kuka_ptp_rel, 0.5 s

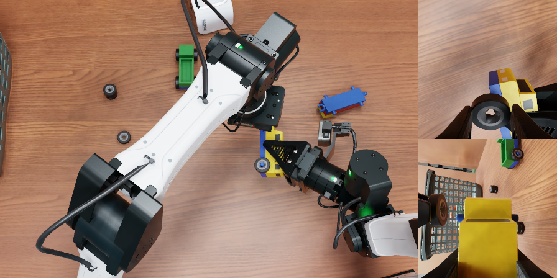R joints 12 90 8 63 -40 71, 280 -76 118, 57 79 -21, -2 -24 -97, 31. L joints -38 118 108 -71 9 -25, 319 -49 167, 3 -24 -97, -29 -93 22, 27. Camera 24 60 916, 33 -3 -94, -4 -100 2

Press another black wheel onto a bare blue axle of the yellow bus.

R: GRIP(0.0)
L: PTP_REL {A1 0.00, A2 0.00, A3 0.11, A4 -0.09, A5 0.03, A6 0.02}
L: GRIP(23.9)
